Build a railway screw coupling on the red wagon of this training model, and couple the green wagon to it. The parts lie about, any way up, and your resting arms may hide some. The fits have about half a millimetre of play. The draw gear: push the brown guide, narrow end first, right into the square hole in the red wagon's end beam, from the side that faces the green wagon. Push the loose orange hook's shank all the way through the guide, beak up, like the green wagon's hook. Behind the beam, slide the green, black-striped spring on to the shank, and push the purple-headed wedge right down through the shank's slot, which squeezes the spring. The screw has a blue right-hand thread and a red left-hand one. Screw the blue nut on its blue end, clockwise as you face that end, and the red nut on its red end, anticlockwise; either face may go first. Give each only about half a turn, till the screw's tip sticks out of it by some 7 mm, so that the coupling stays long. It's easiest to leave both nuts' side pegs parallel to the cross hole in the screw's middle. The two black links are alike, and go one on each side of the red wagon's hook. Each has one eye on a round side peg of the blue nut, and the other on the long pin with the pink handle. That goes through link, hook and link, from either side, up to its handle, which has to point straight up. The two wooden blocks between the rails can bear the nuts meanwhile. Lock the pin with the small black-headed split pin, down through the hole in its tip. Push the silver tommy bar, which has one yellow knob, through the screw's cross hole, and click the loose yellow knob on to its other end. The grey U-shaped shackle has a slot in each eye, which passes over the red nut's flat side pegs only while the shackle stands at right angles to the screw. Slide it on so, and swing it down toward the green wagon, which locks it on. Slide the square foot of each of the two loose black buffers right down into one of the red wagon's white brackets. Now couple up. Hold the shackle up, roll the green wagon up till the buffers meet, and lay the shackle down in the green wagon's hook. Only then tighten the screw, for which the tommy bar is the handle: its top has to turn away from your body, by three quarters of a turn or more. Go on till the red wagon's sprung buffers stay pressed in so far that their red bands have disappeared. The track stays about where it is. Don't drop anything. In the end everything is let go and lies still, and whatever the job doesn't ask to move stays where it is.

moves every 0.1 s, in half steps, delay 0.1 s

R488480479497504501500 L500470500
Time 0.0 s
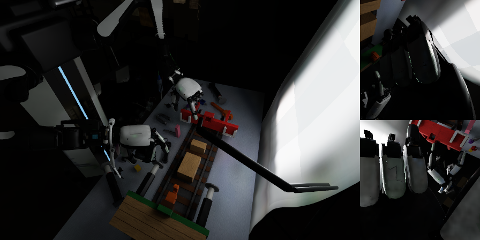C547 R475626320520591536405527484095 L509634384476581446573478435095

R476460460495510502500 L499442502
R467456442496516501500 L501438503501498498500
R465462435498518499500 L502452507503494497500
R465476437496516501500 L494466504
R463480436496516501500 L494472504502494501500
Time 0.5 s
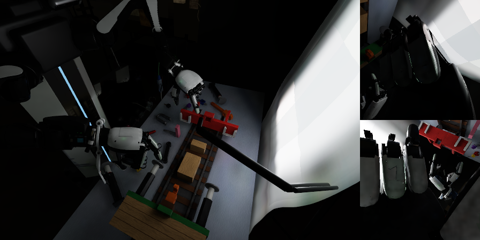C547 R469619309521593529404525491095 L510623384479583448574478436095

R459484435493516502500 L501478511508492496500
R458486437494516504500 L499480508505492498500
R457488434494518504500 L502480520505490498500
R457490434495518502500 L506478532508488494500
R459490435493518502500 L510478537508486494500
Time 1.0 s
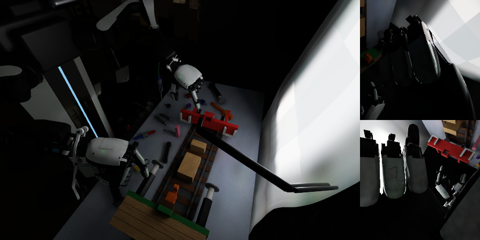C547 R460615294523595521403523501095 L511619389487588455577481439095

R460494439492516504500 L515480549510484495500
R460496444495514502500 L519484562513484494500
R463496447495514502500 L521484567511484491500
R465498448493514502500 L524488572511484491500
R468498453493514502500 L525492574513484494500
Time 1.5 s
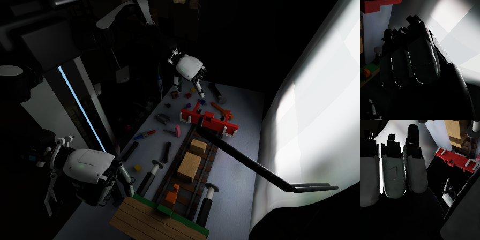C547 R452614283522596514403521510095 L516615402497593464582481446095

R467500455491512501500 L526494577513484494500
R465500454491512501500 L526494577511484493500
R463500453490514503500 L529496582513486492500
R463500453490514503500 L528496579513486492500
R464500456488516504500 L525494581516486491500
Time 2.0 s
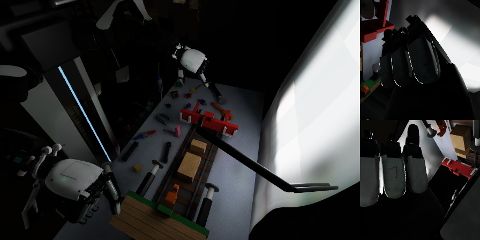C547 R447613275522597508404520519095 L521614417505596471587482453095

R463500460485516506500 L525494581518486491500
R463502466485516506500 L524494576517488493500
R473504480489508507500 L518494551510492495500
R482506490491504507500 L515494543510492495500
R489504496496504505500 L513494543510492495500
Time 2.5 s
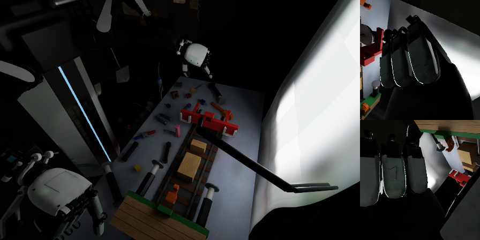C547 R440613267519598496406520528095 L526613433512598482590481460095

R495502502 L512494540508492494500
R499502504500504500500 L512492538510494495500
R497500503 L510494533510496495500
R500502506 L509496524506496496500
R500502506 L507496523510498497500
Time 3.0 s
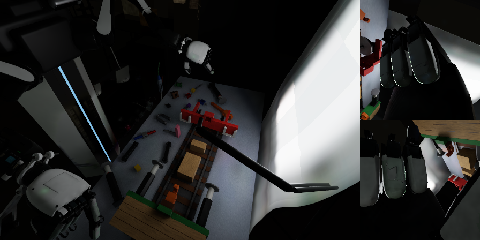C547 R439612266519598494407520530095 L528613439516598486591480464095

R497502501500504500500 L505496521507498498500
L506496515
R501502509503504499500 L504496512
R501502511502506501500 L503496510
R504500514503506499500 L501498504
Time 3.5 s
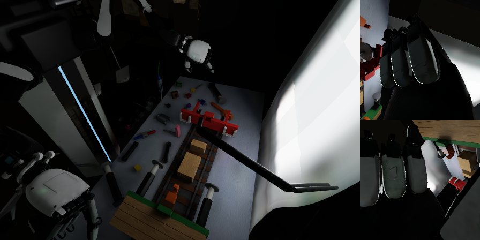C547 R437612265516598489407519533095 L529612442517598489591481464095

R511498518504506495500 L501498504
R511498518506504496500
R513502517508502494500
R512502515508500494500
R506502508
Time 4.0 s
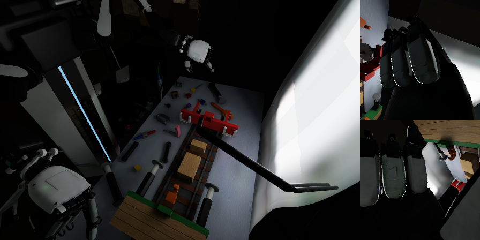C547 R438612266517598489409520536095 L530612442517598490591481464095

R502502505
hold
hold
hold
hold
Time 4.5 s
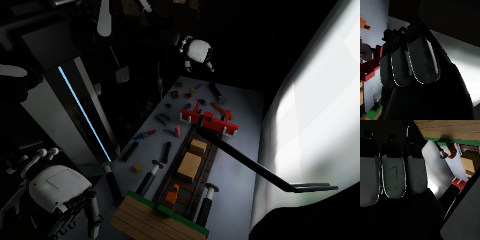C547 R439612267518598491409520536095 L530612442517598490591481464095

hold
hold
hold
L489518477497506508464
L477536456492514516464
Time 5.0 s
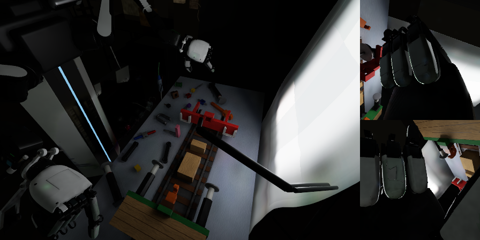C547 R439612267518598491409520536095 L529612442517598491591481463086

L475538449489516519476
L470542453495520521491
L464544452492518525500
L472534465493514519500
L467536465495514521500
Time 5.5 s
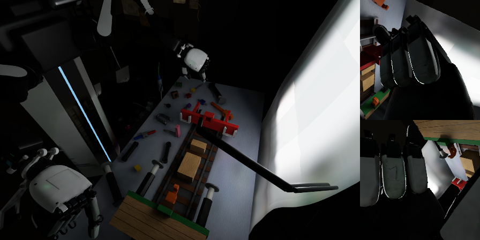C547 R439612267518598491409520536095 L522621431498598481588493453062

L461540467498516525500
L467532472497512520500
L461534472497512522500
L453538471497514528500
L463530479499512521500
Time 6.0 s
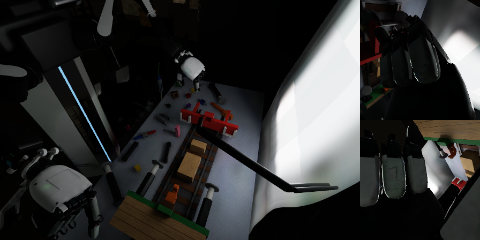C547 R439612267518598491409520536095 L512630424475595480582510443062

L458530481500510523500
L449534482500510530500
L460526486500508523500
L457526489502506524500
L448530492504506531500
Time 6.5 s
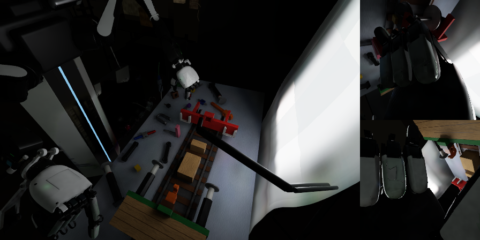C547 R439612267518598491409520536095 L503636421457589483574524438062

L439534498508504537500
L436532501512504538500
L442528509517502536500
L449524514521502532500
L459518513520502528500
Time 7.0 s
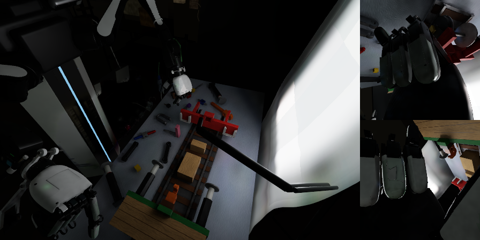C547 R439612267518598491409520536095 L488643422432572489563551442062

L459514513519494530500
L465510515522492527500
L469508515522490527500
L478504514524488523500
L483500513527484520500
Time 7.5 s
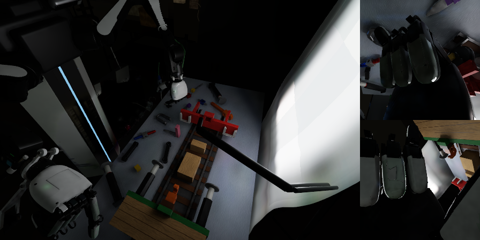C547 R439612267518598491409520536095 L479645427417555494552575459062

L490498511526482515500
L493498508527482514500
L499496508528482510500
L502496507527482507500
L504496506528480503500
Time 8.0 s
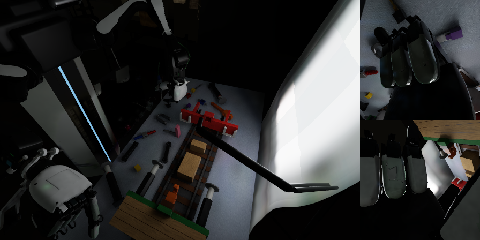C547 R439612267518598491409520536095 L477644430412547490548587488062

L507496505529480502500
L509496505528480499500
L511496504527480496500
L513496506528482493500
L515496505529482491500
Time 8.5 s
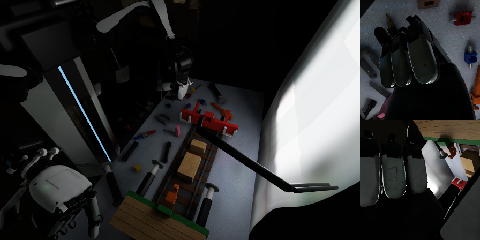C547 R439612267518598491409520536095 L480643432417553484549584523062

L514498507529482489500
L516500508528484486500
L514502509527486484500
L511502510527488484500
L511504523529496483500
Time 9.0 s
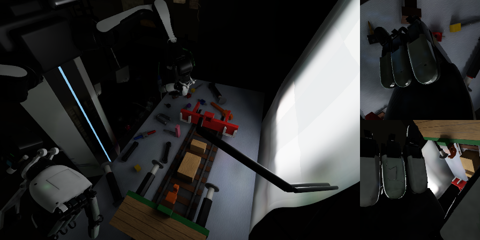C547 R439612267518598491409520536095 L484643435428568486554567551062

L511504536529504483500
L512502546531510485500
L510500552530514487500
L513500549531514483500
L514498545529512483500
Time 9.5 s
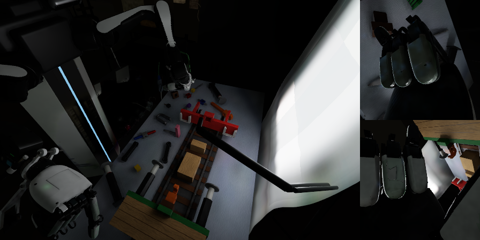C547 R439612267518598491409520536095 L489643447441580510566542562062

L515520535523518483500
L514540526517524482500
L504534512509520493500
L503530503506514494500
L510530501505510487500
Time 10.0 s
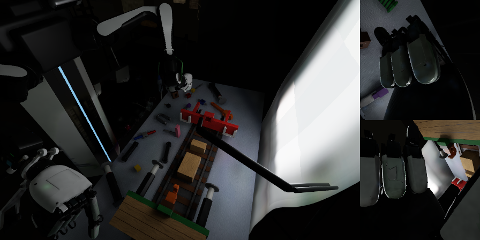C547 R439612267518598491409520536095 L493649453454585527578524557062

L511528504506510487500
L503518503505506493500
L500516500
L498516499
L499518497
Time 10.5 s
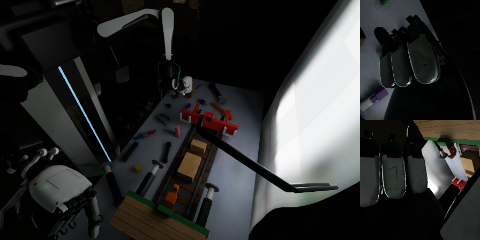C547 R439612267518598491409520536095 L495654454463587532583516554062

L499518497
L499518496
L499518497
L499514497
L499508497
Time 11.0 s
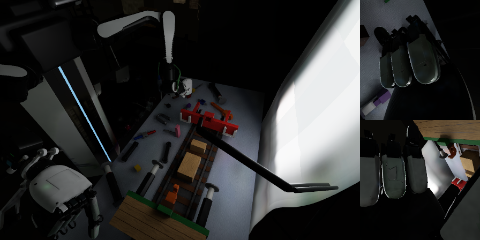C547 R439612267518598491409520536095 L495657454463587532583516554062

L499504497
hold
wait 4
L502508501499502502500
L504514501499504502500
L504518501
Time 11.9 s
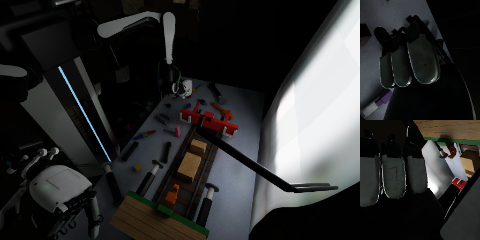C547 R439612267518598491409520536095 L495659454462587532583517553062

L502516501502504501500
L500516500
L498516499
L498514499
L501508498500500500460
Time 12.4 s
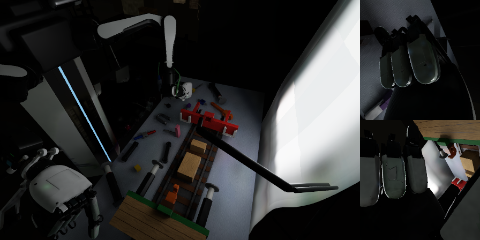C547 R439612267518598491409520536095 L495663454463587533584516552062

L501504498500500500460
L500500500500500500460
L500500500500500500463
L500500500500500500463
L500500500500500500463
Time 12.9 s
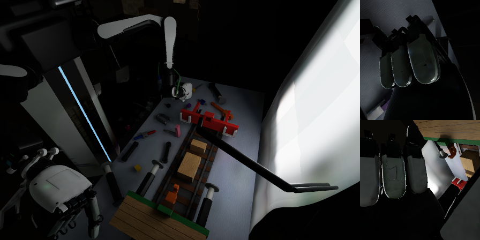C547 R439612267518598491409520536095 L495663454463587533584516552040

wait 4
L501468503
L504436508499502502490
L521410524499510502490
L536398542499516504490
L548394533499520504490
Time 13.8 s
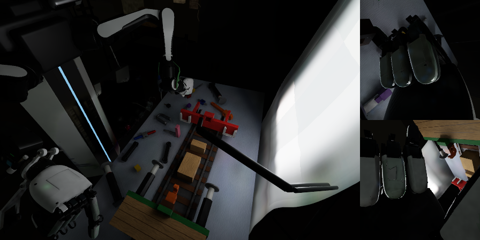C547 R439612267518598491409520536095 L497652456461585535587521546040

L553394518499522502490
L558406484500524500490
L559418459498524499490
L549442443498520499490
L538462439498514499490
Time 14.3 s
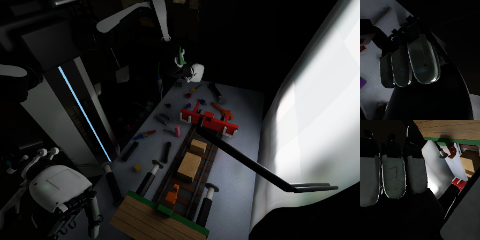C547 R439612267518598491409520536095 L512628453468583546595523523040

L534470440500514500490
L532474433498514499490
L532478431499514497490
L531482428501514498490
L528486425501514498490
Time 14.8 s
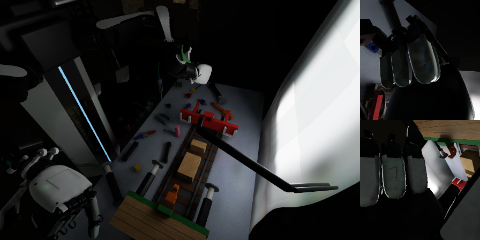C547 R439612267518598491409520536095 L520622438474582551597523512040

L527490422501516498490
L527492422501516498490
L525494422499514497490
L523496421499514496490
L521496421501514496490
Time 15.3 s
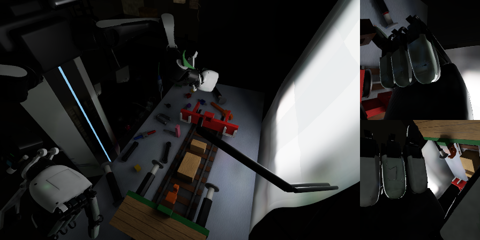C547 R439612267518598491409520536095 L526620423481582553598521502040

L517498419503514497490
L516498417503512497490
L514498418504512495490
L510500417504512495490
L505502417504512495490
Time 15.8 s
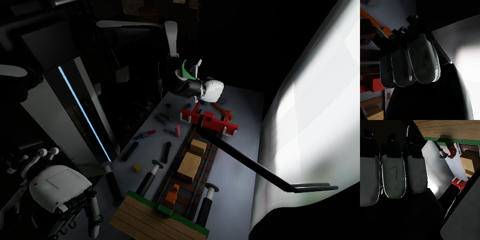C547 R439612267518598491409520536095 L531619403491581558598517491040

L503504417504512495490
L501508418506512494490
L499510417506510494490
L495512416506512494490
L493516417506514494490
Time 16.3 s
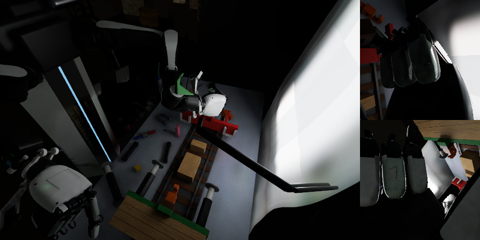C547 R439612267518598491409520536095 L532620387499579561598513485040

L490522418506514496490
L489524420506514496490
L488530426506516494490
L484536429508518494490
L480540436510516497490
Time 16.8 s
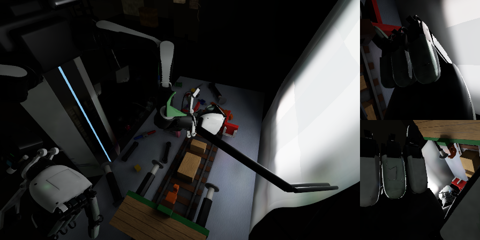C547 R439612267518598491409520536095 L530627367512575565596508472040

L485544463509516503490
L493542489510516508490
L500536506509512510490
L502528511506508508490
L503522510504506506490
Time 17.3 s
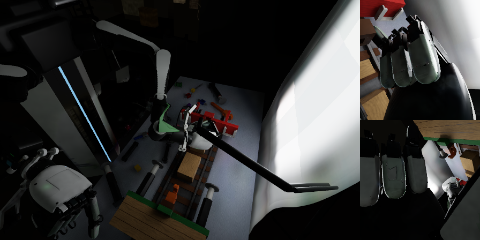C547 R439612267518598491409520536095 L528636363516571568591515462040

L502512505503504503490
L501508509
L504506512503502499490
L506506515
L505508516
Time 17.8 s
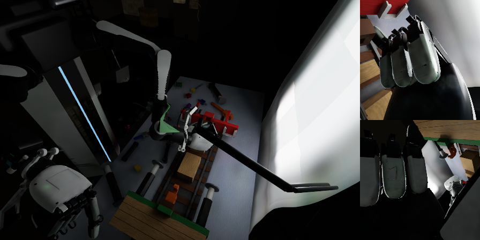C547 R439612267518598491409520536095 L528639365517570569590518460040

L506508515501502498490
L506502508
L502498505
hold
hold
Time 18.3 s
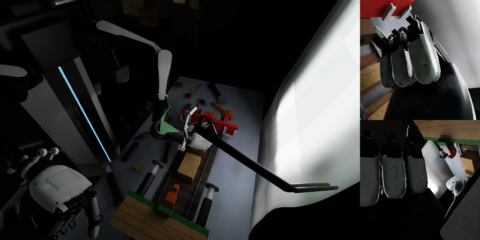C547 R439612267518598491409520536095 L529641367518570569589518459040

L502496501
L502496501
hold
L504496506
L506496508501498498490
L505496510
L505498510
L504498508501500498490
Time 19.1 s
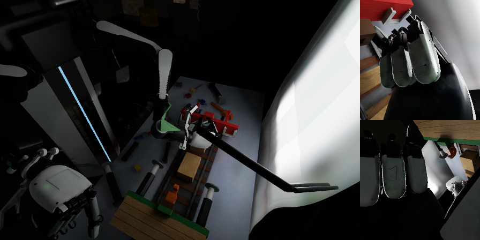C547 R439612267518598491409520536095 L530640368518570569590517460040

L504498508
L501500504
hold
hold
hold
